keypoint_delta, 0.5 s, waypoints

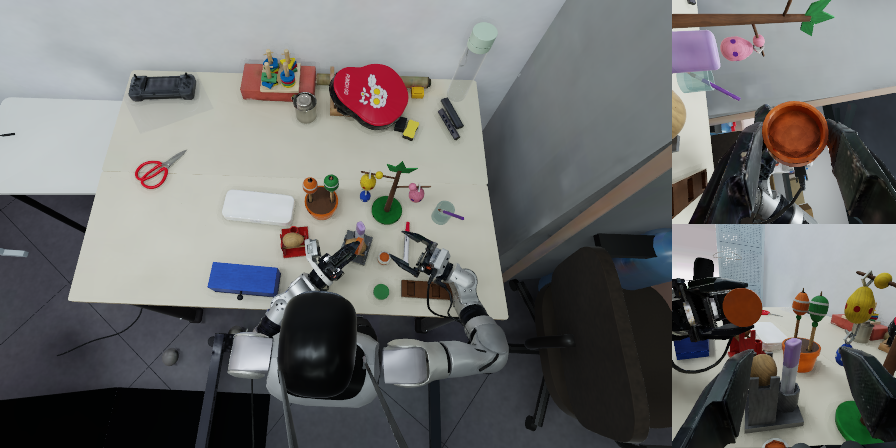R 152 847 266, -87 -13 47, 49 -13 86, 61. L 47 834 259, 76 -26 60, -19 -97 -18, 41. Camera 1004, 0 94 35, 100 0 0

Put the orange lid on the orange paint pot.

R465508498501481471482473469 L504499496510537504495459489
